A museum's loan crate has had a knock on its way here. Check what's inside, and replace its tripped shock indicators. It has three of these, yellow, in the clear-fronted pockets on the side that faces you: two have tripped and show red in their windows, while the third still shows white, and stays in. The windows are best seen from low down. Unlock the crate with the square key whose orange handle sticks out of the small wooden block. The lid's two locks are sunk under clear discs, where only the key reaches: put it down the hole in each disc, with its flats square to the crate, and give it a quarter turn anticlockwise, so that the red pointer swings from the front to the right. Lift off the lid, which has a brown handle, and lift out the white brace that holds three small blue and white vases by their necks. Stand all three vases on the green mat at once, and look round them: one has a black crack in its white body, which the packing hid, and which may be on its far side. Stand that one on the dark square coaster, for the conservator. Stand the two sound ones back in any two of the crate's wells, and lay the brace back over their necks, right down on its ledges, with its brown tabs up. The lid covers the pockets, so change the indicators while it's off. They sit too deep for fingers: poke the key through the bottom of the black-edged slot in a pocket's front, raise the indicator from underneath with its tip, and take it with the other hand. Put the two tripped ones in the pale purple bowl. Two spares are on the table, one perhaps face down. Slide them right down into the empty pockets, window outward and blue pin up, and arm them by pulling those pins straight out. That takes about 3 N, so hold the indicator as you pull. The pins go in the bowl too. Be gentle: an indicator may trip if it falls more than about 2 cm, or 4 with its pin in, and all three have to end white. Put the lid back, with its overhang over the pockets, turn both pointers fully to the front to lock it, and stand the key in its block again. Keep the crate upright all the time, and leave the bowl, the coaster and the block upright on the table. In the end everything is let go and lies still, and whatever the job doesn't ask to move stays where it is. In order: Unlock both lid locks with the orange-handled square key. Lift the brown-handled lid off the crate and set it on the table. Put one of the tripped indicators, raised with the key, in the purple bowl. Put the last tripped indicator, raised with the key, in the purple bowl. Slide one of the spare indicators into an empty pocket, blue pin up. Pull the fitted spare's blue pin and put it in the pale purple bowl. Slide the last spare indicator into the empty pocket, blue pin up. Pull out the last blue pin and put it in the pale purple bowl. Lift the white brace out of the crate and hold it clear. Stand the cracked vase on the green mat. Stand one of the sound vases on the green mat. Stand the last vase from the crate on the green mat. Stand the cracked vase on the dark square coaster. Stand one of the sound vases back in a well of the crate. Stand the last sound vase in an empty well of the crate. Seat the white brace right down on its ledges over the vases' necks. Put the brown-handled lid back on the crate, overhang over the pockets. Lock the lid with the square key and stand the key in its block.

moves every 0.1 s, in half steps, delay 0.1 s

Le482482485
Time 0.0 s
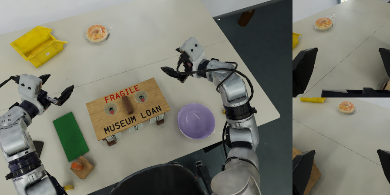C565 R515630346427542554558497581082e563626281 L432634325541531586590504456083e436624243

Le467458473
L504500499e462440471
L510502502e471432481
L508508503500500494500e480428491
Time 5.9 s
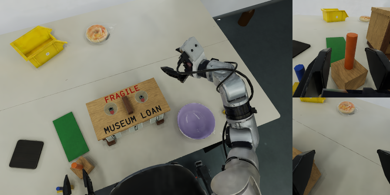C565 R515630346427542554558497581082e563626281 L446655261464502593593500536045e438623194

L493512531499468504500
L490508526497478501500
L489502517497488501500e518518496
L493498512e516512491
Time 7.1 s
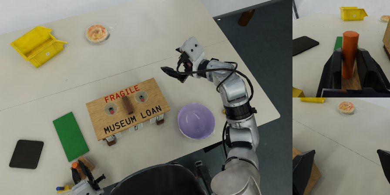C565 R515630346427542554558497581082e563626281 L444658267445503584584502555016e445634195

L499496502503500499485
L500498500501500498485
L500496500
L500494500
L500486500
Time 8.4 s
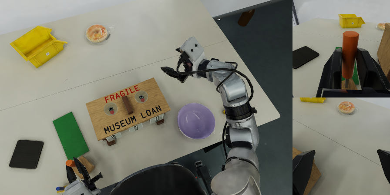C565 R515630346427542554558497581082e563626281 L444646267446502584584500554016e443629193

L499496497
hold
hold
hold
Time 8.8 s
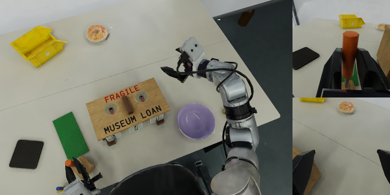C565 R515630346427542554558497581082e563626281 L444645267446503584584500554016e442628193

R504506501499494497500 L503490503504506501490
R508512503498490495500 L505480508507512498490
R517520495496476494500 L514452520517528495490
R519520488498464495500 L521432529522540493490
R521512454501450504500 L532412540529554491490
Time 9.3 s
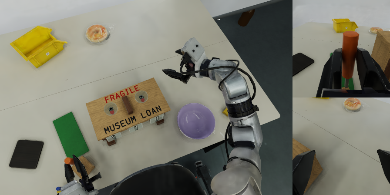C565 R517633345421545542547499588082e566624280 L446638270459497591591498541016e438622194

R516504423501440515500 L540402547531562490490
R509484399503438527500 L555412560528568493490
R503466393505442534500 L564426570524570498490
R501466415505456527500 L577456581516570508490
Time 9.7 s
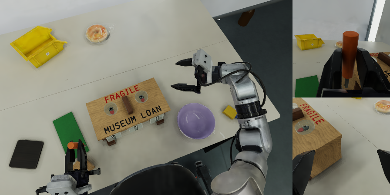C565 R518635331409538515517503598082e570624277 L455624280495484598600492504016e432613201

R499468440505470521500 L583482586507570515490
R498480471502484513500 L590502593501570522490
R500488487502494507500e513488494 L591510595498568523490
R501492496e514482497 L587510594496568522490
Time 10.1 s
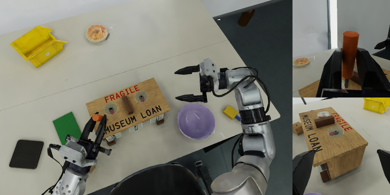C565 R518631322404528500500502600082e572626274 L473617296541476588591503458016e429618214

R501496498 L584510590495568524490
L568510580490566522490
L557508570486564520490
L538508554479562518490
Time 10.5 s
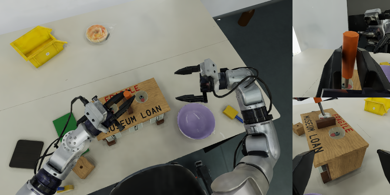C565 R518630321404527499500502600082e573624273 L493618310582488556557513419016e434622238

L529504543474560514490
Re509486499 L515504533475550510490
Re511484500 L509504527478540507490
L499504521486524503490
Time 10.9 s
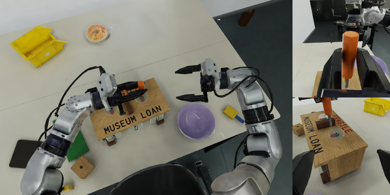C565 R518630321404527500500501600082e574623273 L499621314596501527527504404016e440618253

L496502516493514502490
L496496511
L498486510
L497478508507498498490
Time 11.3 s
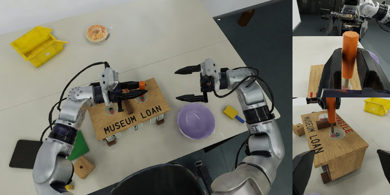C565 R518630321404527499500502600082e574622273 L499626315598504517517496402016e445617258

L498478510507498498490
L499478508507500498490
L499478508505498498490
L499478508
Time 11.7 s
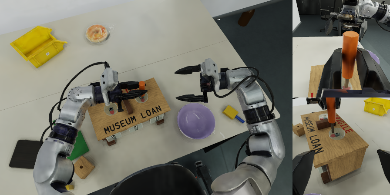C565 R518630321404527499500502600082e575622273 L499626315598504517517497401016e445617258

L500478506
L499482504
L499488504
L499494502
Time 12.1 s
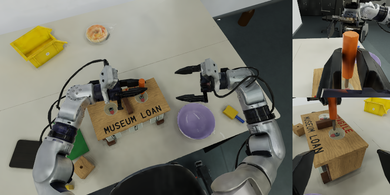C565 R518630321404527499500502600082e575622273 L499623316598504518518499402016e445616258

hold
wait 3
L500502500
L499502502
L497504503
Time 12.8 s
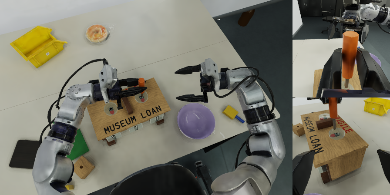C565 R518630321404527499500502600082e575622273 L499623316598503518519499402016e446616259

L496504505503502499490
L499504504
L499504504
hold
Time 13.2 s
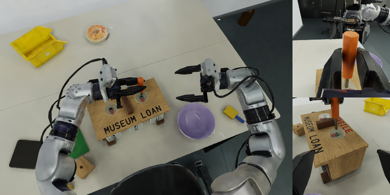C565 R518630321404527499500502600082e575622273 L498623317598502518518499402016e446616259

hold
hold
hold
hold
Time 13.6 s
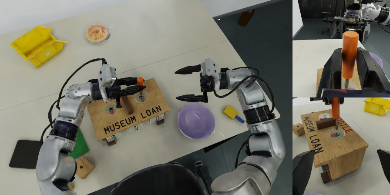C565 R518630321404527499500502600082e575622273 L498624317598502518518500402016e447616259

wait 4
L500504500
L498506499
L498510499
L498514499
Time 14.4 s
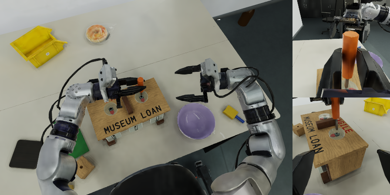C565 R518630321404527499500502600082e575622273 L498624317598502517517500402016e447616260

L498516499
L498518499
L499518497
L499518497
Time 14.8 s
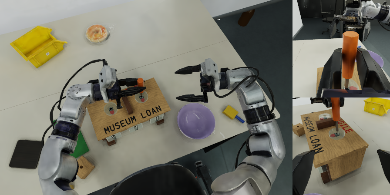C565 R518630321404527499500502600082e575622273 L498625317598502517517501402016e448617260

L501520498
L500520500
L498520499
L496518499
